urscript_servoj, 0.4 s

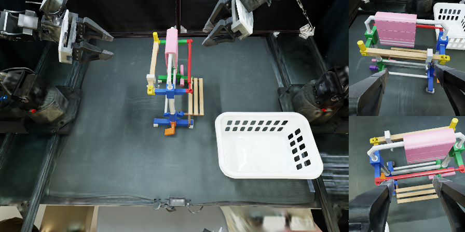R joints -6 -22 18 1 47 3, 31 -73 322, 5 73 -69, 99 -13 -6, 48. L joints 0 -53 54 22 22 -25, 30 180 293, 13 -92 -36, -99 -15 4, 59. Camera -399 -5 674, 50 2 -87, 1 -100 -2
servoj([-0.1056, -0.3918, 0.3188, 0.0259, 0.8135, 0.0588]) # right
rq_move(49) # right
servoj([-0.0007, -0.9325, 0.9387, 0.3778, 0.3879, -0.4440]) # left
rq_move(2) # left

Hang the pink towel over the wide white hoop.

servoj([-0.1930, -0.6529, 0.6968, 0.3347, 0.4662, -0.3240]) # right
rq_move(48) # right
rq_move(0) # left
